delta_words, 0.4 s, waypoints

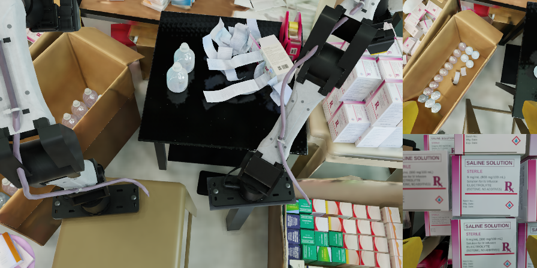R 432 696 598, 33 94 -7, 2 -8 -100, 92. L -286 574 504, -5 88 48, 100 1 9, 94. Camera 895, 3 91 42, 100 -4 0

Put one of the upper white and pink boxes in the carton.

R down 22 near 2 tipaway 0 open 1 L right 0
